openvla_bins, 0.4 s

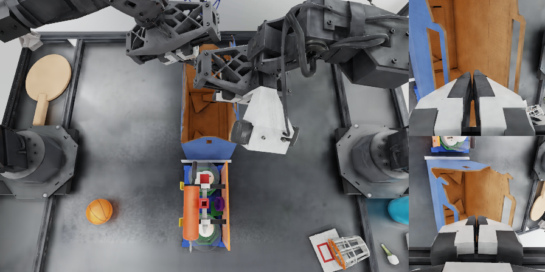R 26 -70 440, -40 18 90, -92 -9 -39, 0. L -15 -143 451, 42 17 89, 91 -12 -40, 0. Camera 688, -1 -29 -96

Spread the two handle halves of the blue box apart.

151 129 131 128 128 128 0 107 129 130 128 128 128 0
